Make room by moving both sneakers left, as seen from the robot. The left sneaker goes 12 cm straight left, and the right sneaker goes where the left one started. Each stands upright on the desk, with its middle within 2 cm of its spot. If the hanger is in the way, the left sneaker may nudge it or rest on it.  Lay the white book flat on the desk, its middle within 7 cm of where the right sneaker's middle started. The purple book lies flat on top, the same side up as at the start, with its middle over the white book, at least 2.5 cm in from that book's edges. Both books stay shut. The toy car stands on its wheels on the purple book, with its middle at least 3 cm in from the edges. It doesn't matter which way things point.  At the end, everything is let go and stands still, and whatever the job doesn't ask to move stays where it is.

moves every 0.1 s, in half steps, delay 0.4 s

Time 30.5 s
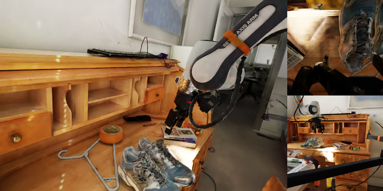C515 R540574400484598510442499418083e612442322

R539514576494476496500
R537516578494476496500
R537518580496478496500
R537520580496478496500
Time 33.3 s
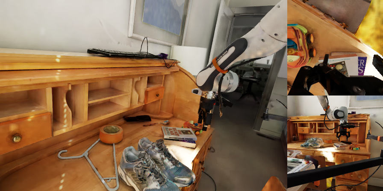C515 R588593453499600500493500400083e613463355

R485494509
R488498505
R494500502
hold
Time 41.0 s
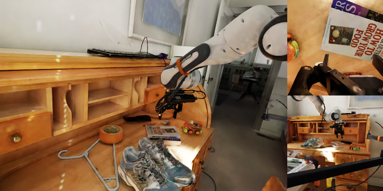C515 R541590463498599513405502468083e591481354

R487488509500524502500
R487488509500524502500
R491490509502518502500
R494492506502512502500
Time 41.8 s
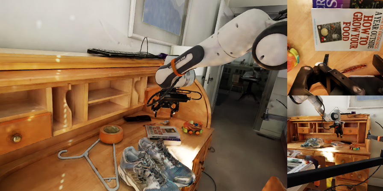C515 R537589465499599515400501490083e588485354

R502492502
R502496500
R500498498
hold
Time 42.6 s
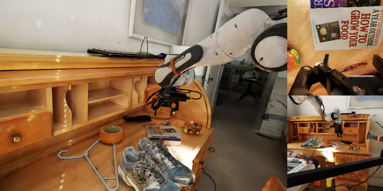C515 R537588465499599515400500493083e587485353

hold
hold
R499508508508500501500
R497514518516498501500
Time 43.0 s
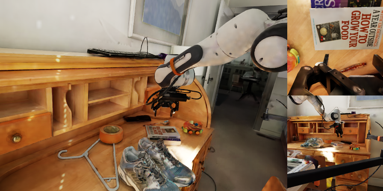C515 R537588465499599515400500492083e587485353

R496522526524498502500
R496528530528498502500
R496530528532498502500
R498528530532498502500
R498528528532498502500
R498530528532498502500
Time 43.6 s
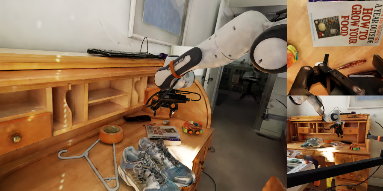C515 R536590469497597523400500491083e586486353

R500538526530500502500
R500546526528500502500
R499552522522502503500
R499552520518502503500
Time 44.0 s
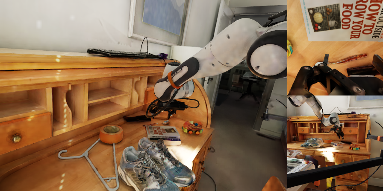C515 R535594474496593537401500488083e584490352

R497544516514502503500
R493534516512502503500
R491526513508502503500
R493522510508502503500
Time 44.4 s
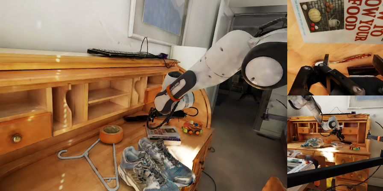C515 R535602477495589546401501487083e581495352

R496518502506502504500
R500514494506504504500
R501512486504504504500
R503508478504506504500
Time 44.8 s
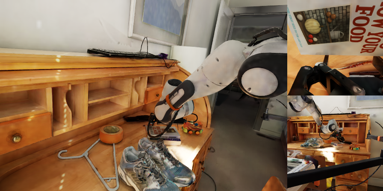C515 R535608477495588548401502487083e581500353

R506508470504506504500
R510510463502506502500
R511512457502506502500
R513512455500506502500
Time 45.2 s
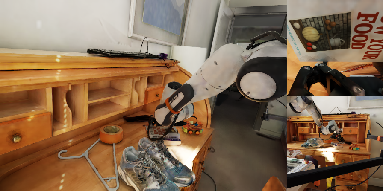C515 R536610477495587549401501488083e580501353

R509506447496504502500
R502504438490502503500
R497504424482496501500
R493506414478488499500
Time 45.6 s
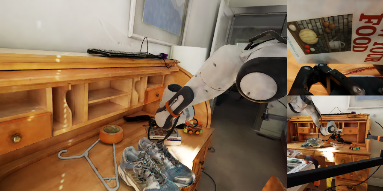C515 R536612475496586551401502489083e579501351

R492506404474476498500
R494504402472466498500
R500504400470460496500
R504502400470456494500
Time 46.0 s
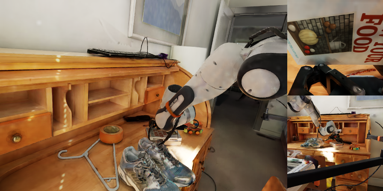C515 R536612471496587548401502488083e579498350

R508500399471456492500
R510500399473454492500
R512498399475456490500
R516496401475456488500
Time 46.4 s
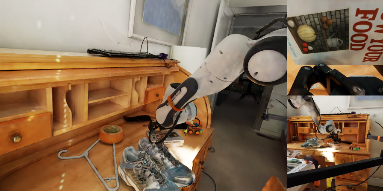C515 R534613462490592537404501472083e583491352

R522496402475456488500
R524494406475458486500
R530494410477460485500
R533492414479460483500
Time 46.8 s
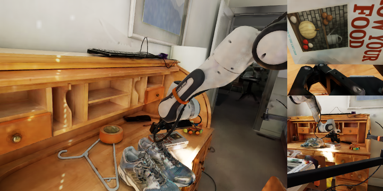C515 R535614453488596525411501453083e588485354

R535492418479462483500
R539490419481464483500
R541488425481466483500
R544486429483468483500
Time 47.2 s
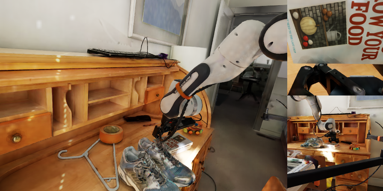C515 R538614444491599512422501437083e591481354

R546484433483466481500
R548482437485466481500
R546482443485472481500
R547482449487482483500
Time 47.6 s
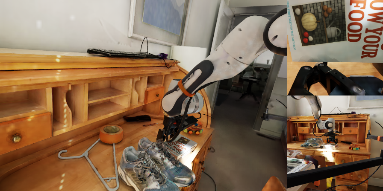C515 R542615436498600502433500426083e592479354

R539482457491488487500
R534484466496492492500
R528486472498494494500
R526490474500496496500
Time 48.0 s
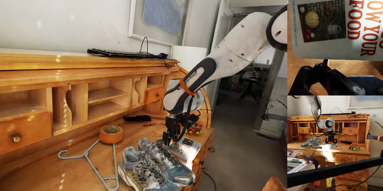C515 R547615430507600494443500418083e593477353

R523498477
R521506479
R515510483
R511512487
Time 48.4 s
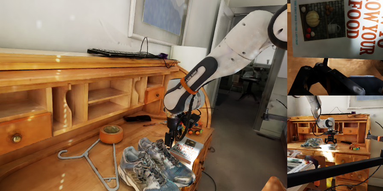C515 R549614428509599493444499417083e593476353

R507514492
R506520494
R504522494
R502524496
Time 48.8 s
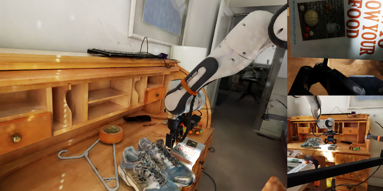C515 R550615427510599492444499417083e593476353

R500518498
R498516498
R498516498
R498516498
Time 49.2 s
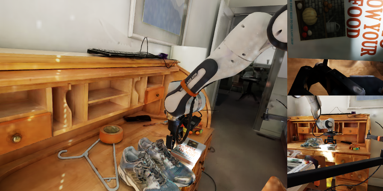C515 R551617427510599491444499417083e593477353

R498516498
R498516498
R498516498
R498516498
R496490500
R494464502
R492434504
R490404505
R509388491
R531384476504496500500
R559414456506496502500
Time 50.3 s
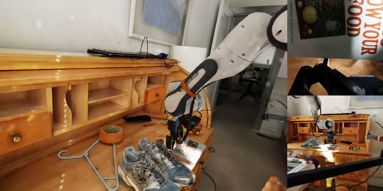C515 R550615428510599492444499417083e594476353

R582446437506496504500
R595472426506496506500
R578484437506496506500
R576486435508496505500
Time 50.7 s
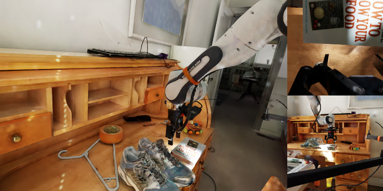C515 R550601428509599493444499417083e597469350

R574484433508496507500
R582484427511496509500
R566482438508498507500
R568482436509498509500
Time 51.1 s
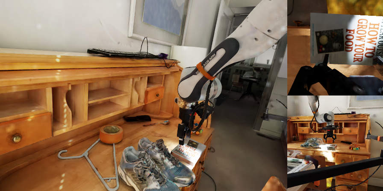C515 R562600422507600493444498417083e603460345

R566484436509498509500
R566486434509498509500
R552486441507498510500
R533498454506498508500
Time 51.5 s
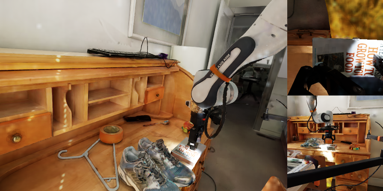C515 R572601415505600496444499417083e608454342

R514510467506496508500
R502518476506496508500
R497522480504498506500
R497518484504498506500
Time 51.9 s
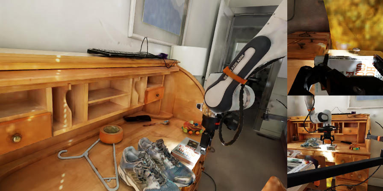C515 R581601410502600498444500417083e612451340

R493516488504498504500
R492516493504498504500
R490518493504498504500
R488518495504498504500
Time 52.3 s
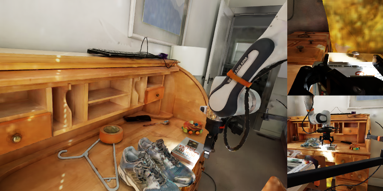C515 R583604408501600499444500417083e612451340

R486520497504498504500
R486514497
R486510499
R486504499
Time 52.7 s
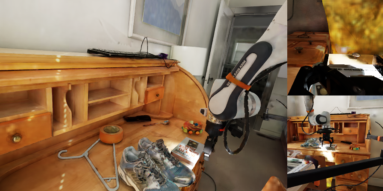C515 R583606407501600499444500417083e612452341

R488500499
R488500499
R488500499
R490500497
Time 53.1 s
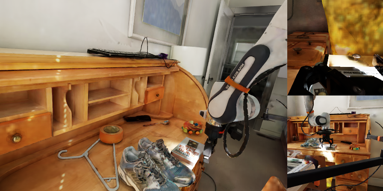C515 R583608407501600499444500417083e611453342

R496500496
R500500496
R504500496
R504500496
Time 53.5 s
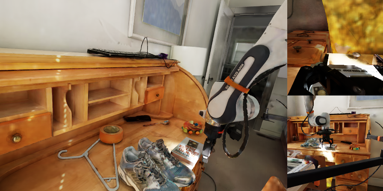C515 R581608408500600500445500417083e611453342

R504498496
hold
hold
hold
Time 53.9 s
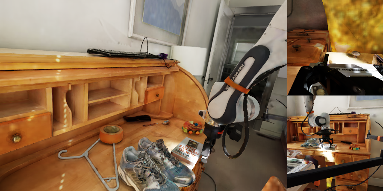C515 R581609407500600501445500417083e611453343

hold
hold
hold
hold
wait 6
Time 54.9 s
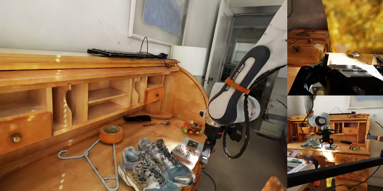C515 R581608407499600501445500417083e611453342

hold
R492504504
R487506509
R487506509
R481508513
R477512517
R473514522
R469516524
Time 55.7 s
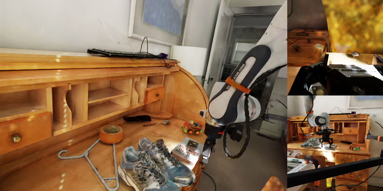C515 R581608407499600501445500417083e611453342

R469520524
R467524524
R467524522
R465524522
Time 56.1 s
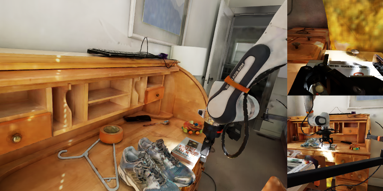C515 R579607408498600502446501416083e611453342

R463526522
R463526524
R463526524
R463526524
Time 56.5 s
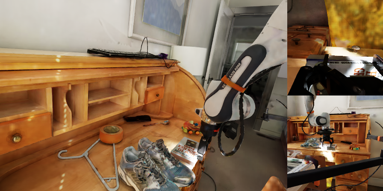C515 R576607411498600502446501416083e610454343

R469526520
R469526520
R469524522
R467520522
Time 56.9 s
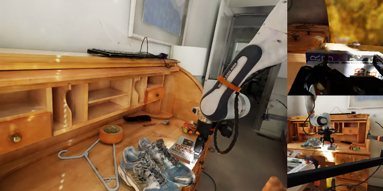C515 R573608413498600502446501416083e609456344

R465518524
R471518520
R471518520
R469518522
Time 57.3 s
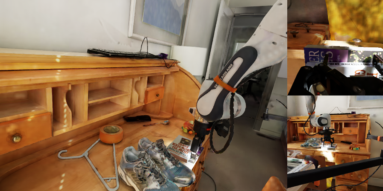C515 R570608414498600502446500416083e607457345

R467518524
R465518524
R471520520
R471520520
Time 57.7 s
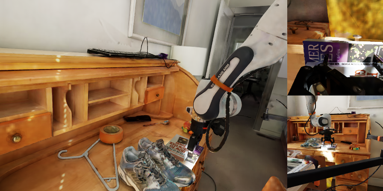C515 R567608416498600502446500416083e606458346

R471520520
R469520522
R469520522
R475520520
